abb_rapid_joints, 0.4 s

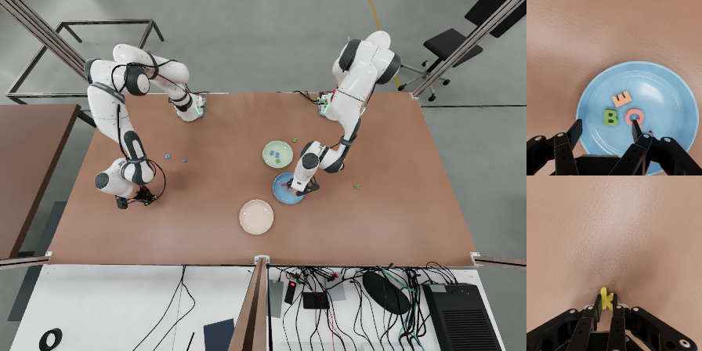R joints -4 39 -9 -104 11 142 42, 634 -666 14, 0 1 -100, -88 -48 0, 19. L joints -23 33 -7 -106 7 139 -54, 562 219 53, 1 1 -100, 35 -94 -1, 75. Camera 854 30 1051, -33 -1 -94, 0 100 -1
T_ROB_R: MoveAbsJ [-3.8,39.0,-9.4,-103.6,11.0,141.6,41.7], vmax, fine, tool0;
T_ROB_R: g_MoveTo 19.4;
T_ROB_L: MoveAbsJ [-23.3,33.4,-6.5,-106.0,7.1,138.7,-54.2], vmax, fine, tool0;
T_ROB_L: g_MoveTo 74.7;

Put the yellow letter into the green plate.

T_ROB_R: MoveAbsJ [-3.1,35.9,-9.8,-104.9,10.2,139.6,42.0], vmax, fine, tool0;
T_ROB_R: g_MoveTo 0.0;
T_ROB_L: MoveAbsJ [-16.9,26.2,-7.7,-114.0,5.9,139.5,-42.3], vmax, fine, tool0;
T_ROB_L: g_MoveTo 74.1;
